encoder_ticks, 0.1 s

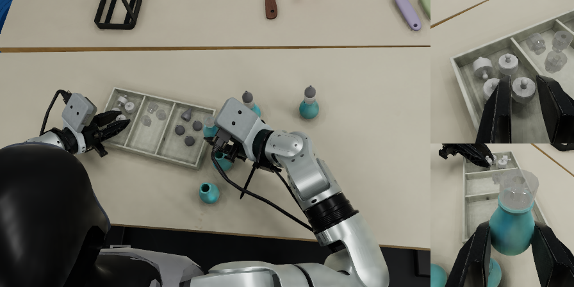R joints -22 -48 12 -18 36 27 42, 283 -71 87, 41 83 -37, 89 -45 -2, 28. L joints -25 41 -5 -4 -21 30 -38, 340 131 37, 62 -61 -49, -70 -72 1, 19. Camera -8 -203 742, 37 18 -91, 4 -98 -18
1793,1506,2187,1843,2455,2354,2524,28,1764,2511,1988,1998,1815,2391,1614,19

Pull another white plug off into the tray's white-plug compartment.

1793,1505,2187,1843,2455,2354,2524,0,1767,2513,1990,1996,1814,2391,1616,0
